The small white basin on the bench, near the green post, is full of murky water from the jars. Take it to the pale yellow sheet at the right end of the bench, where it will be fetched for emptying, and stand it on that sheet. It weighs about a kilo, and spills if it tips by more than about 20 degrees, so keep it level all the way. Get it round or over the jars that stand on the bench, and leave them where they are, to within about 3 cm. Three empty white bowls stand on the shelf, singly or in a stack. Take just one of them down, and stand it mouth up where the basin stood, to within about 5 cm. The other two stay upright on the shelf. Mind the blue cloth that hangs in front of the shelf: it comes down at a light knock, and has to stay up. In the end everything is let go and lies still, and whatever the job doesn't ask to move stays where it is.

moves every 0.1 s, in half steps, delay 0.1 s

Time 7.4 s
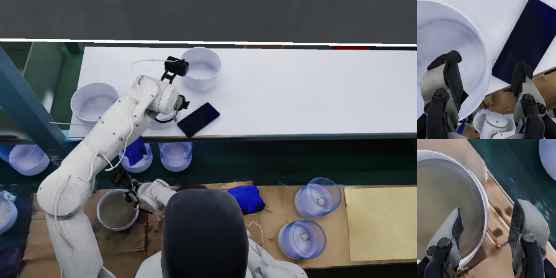C561 R439814354444577532556506583051e544771296 L492706396519582553594500466052e431677307

R491556497 L502552507e492510504
R492554497e494494504 L501548509e495508503
R494550498e494492506 L499544508
R499528504 L501528504
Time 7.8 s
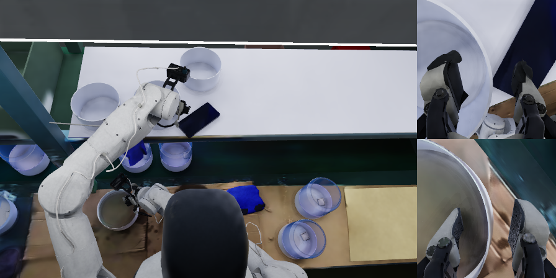C561 R437825354444577531556507583051e542771295 L493716398519582553594500466052e429680308

R498510499500498500460 L497514501498500499460
R496498499499498502460 L498502499500500500460
R498500499500500500463 L500502500500500500463
R500500500500500500481 L500502500500500500482
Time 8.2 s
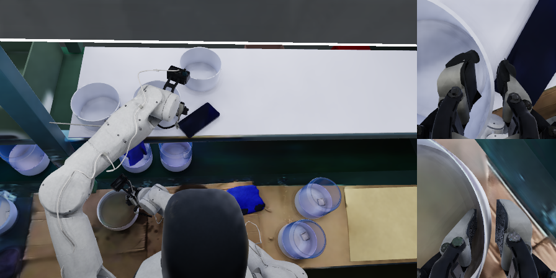C561 R437828354444577531555506583013e541771296 L493718398519583553594500466014e429681308

R500500500500500500494 L500500500500500500493
R500500500500500500494 L500500500500500500493
R500500500500500500494 L500500500500500500493
R500468500 L500470500
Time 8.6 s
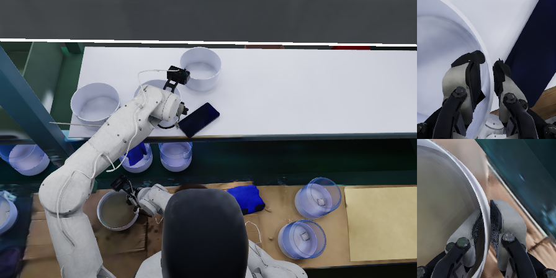C561 R437828354444577531555506583007e541770296 L493718398519583553594500466009e429681308

R500436500 L500440500
R492440506 L501450503
R485462506504500508494 L502478501
R493486502
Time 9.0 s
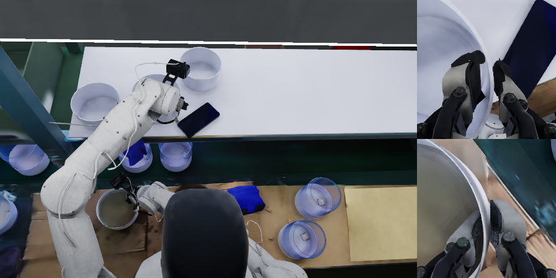C561 R438821354445578531556506583007e542770297 L493711398519583553594500466009e432678307

R494488500
R491488501
R489488501
R492490499
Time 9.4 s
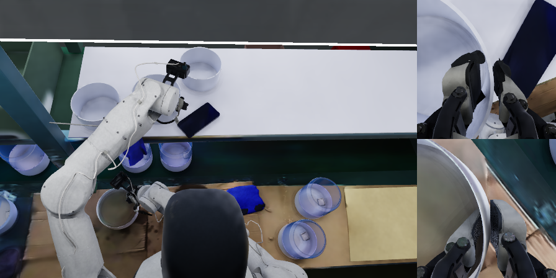C561 R438821354445577531556506583007e543770297 L493711398519583553594500466009e432678307

R494492500
R497494501
R497496501
hold
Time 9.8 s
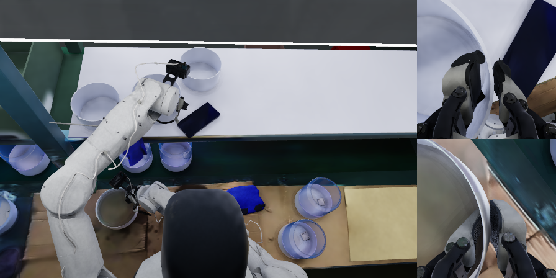C561 R437820354444577531556506583007e543770297 L493711398519583553594500466009e432678307

hold
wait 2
R510482514 L501494496
R522466530497500501494 L504486493
R541458535 L507482492500504500493
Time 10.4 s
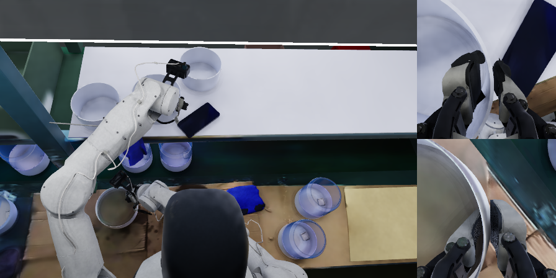C561 R438818355444577531555507583007e544770298 L493710397519583553594500466009e432678307

R558462530 L509482490500506500493
R563470519498500499494 L510480489500508500493
R566472516497498501494 L515480486500510500493
R568474512 L518480485501512498493e502480488
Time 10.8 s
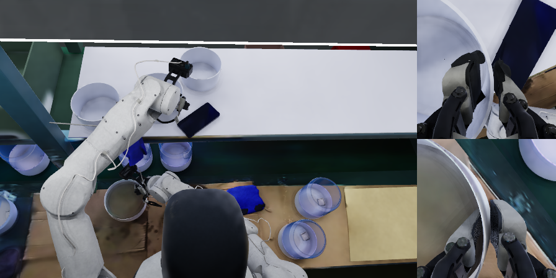C561 R449810360443577529555509583007e552771301 L495707395521583551592500461009e432676306

R570478511 L519482481501514498493e501478485
R570482506497500501494 L515482482503514503493
R570482504 L520486479501516503493
R573484503497500501494 L523486474500518500493
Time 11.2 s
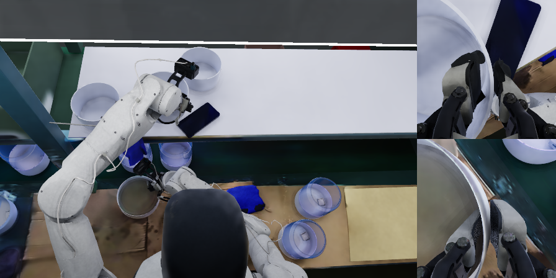C561 R462805362442577528554510583007e563773301 L499703391527583549588500452009e433673304

R573484503 L527486471501520498493
R573484503 L525486468500520500493
R573484503e563494500 L526488466500518500493
R571486501e567492501 L527490463500518500493
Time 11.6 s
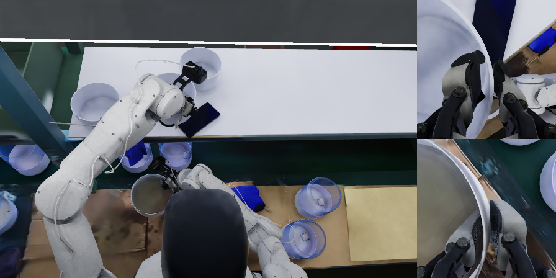C561 R476801362441576527554512584007e575774300 L504700385534583545580500440009e432672303

R575484504 L526492458500520500493e492484485
R575482502 L525494456500520500493e489482484
R573484501 L520496458502516501493
R574488499 L520502454502514501493
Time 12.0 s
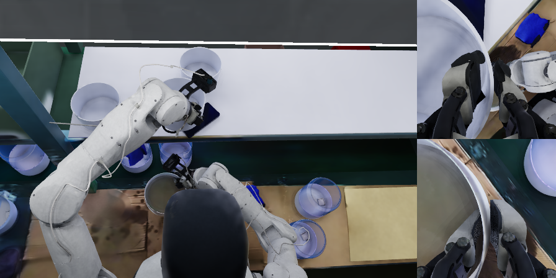C561 R490796362441576527554511584007e587773299 L510699376540583539571499430009e430670301

R574488499e568480491 L521502448502516501493
R575488497e571474490 L519504443500514500493
R578486500 L517506442501512498493
R575484502501504498494 L516508440501512498493
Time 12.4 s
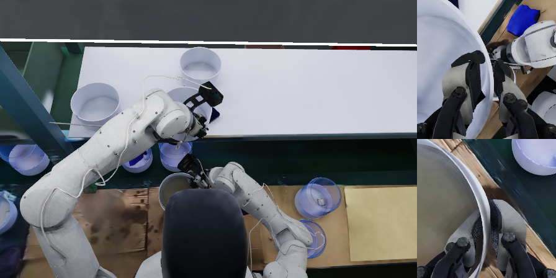C561 R504793361441576527554512584007e599769297 L514700366543583536564500423009e426669299

R576488500 L512512439500510500493
R575488495e564468477 L510516438502508501493
R577488496498504499494e567462476 L509520435502508501493
R578486500501506498494 L507526435500508500493
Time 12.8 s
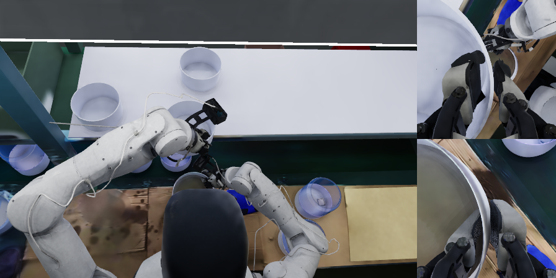C561 R518789360441576528555512583007e611765292 L516702353546583533559500419009e421669296

R576486500501506498494 L504530436500508500493
R575488495 L500534437500508500493
R575488495499506497494 L499538439500508500493
R577488496499508497494 L495544446500508500493
